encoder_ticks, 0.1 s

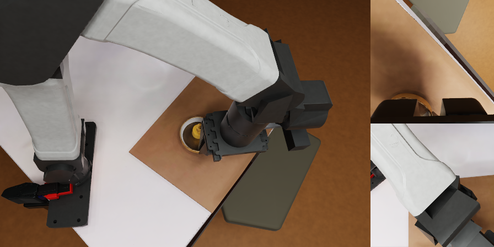R joints 2 103 63 -54 -6 -3, 241 23 24, -8 10 -99, 8 -99 -11, 4. Camera 194 -181 536, 3 45 -89, 100 -6 1
2071,3217,2762,1428,1981,2011,4

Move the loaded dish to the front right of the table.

2000,3127,2730,1410,1977,2036,0
